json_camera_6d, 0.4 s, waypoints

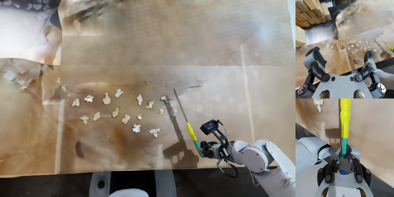R 226 214 804, -54 13 83, 79 -26 55, 17. L -379 11 367, 16 -65 74, 97 26 2, 120. Camera 877, 8 -19 -98
{"right": {"position": [0.226, 0.214, 0.804], "rotation": [-0.286, -0.958, -0.035, 0.791, -0.257, 0.555], "gripper": 0.017}, "left": {"position": [-0.379, 0.011, 0.367], "rotation": [0.203, -0.712, -0.672, 0.965, 0.261, 0.015], "gripper": 0.120}}

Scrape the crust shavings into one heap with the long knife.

{"right": {"position": [0.179, 0.266, 0.796], "rotation": [0.192, -0.981, 0.033, 0.689, 0.158, 0.708], "gripper": 0.000}, "left": {"position": [-0.379, 0.011, 0.367], "rotation": [0.203, -0.712, -0.672, 0.965, 0.261, 0.015], "gripper": 0.120}}
